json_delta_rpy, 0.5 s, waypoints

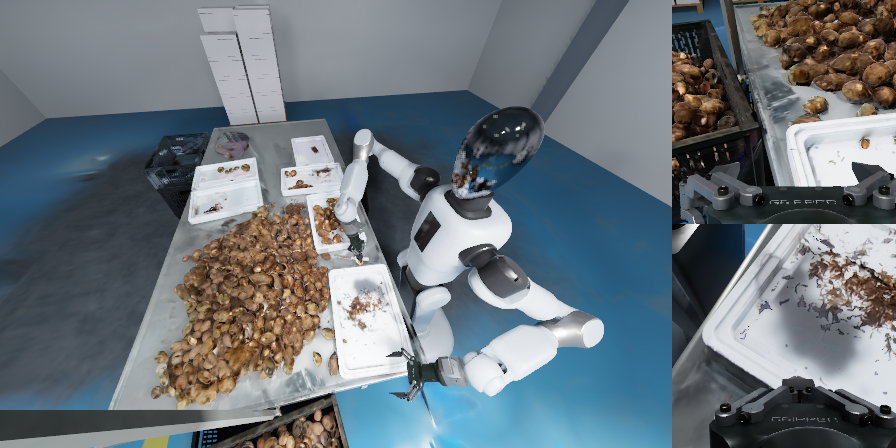R 254 -138 108, -20 37 -91, 89 45 -1, 0. L 305 331 142, 79 -22 -57, -26 -96 2, 102. Camera 501 427 1052, -14 -66 -74, -98 21 0

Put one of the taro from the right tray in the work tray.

{"right": {"position": {"x": 3.4, "y": -100.2, "z": -3.1}, "rotation": {"roll": 2.6, "pitch": 0.6, "yaw": -11.4}, "grip": 0.79}}
